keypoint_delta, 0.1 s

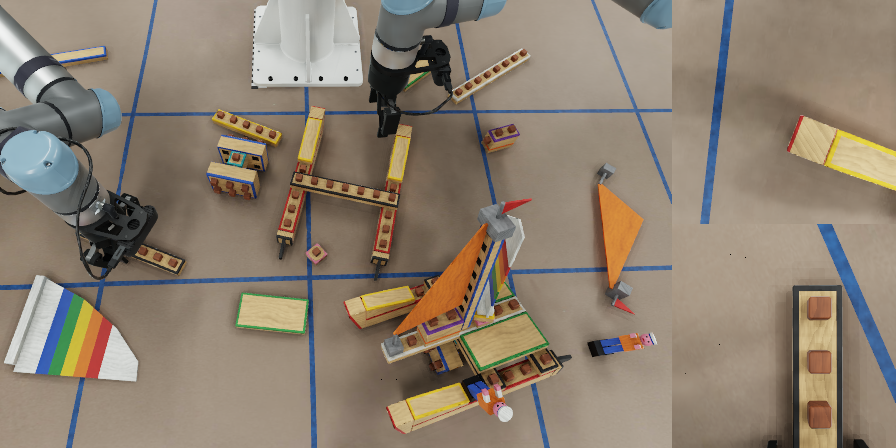R -364 802 303, 1 100 -1, -35 0 -94, 54. L 120 716 559, -2 100 1, 15 1 -99, 85. Camera 816, 4 91 41, 100 -5 0

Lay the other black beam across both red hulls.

R500500500498499495502499504 L548505605533500504473501495
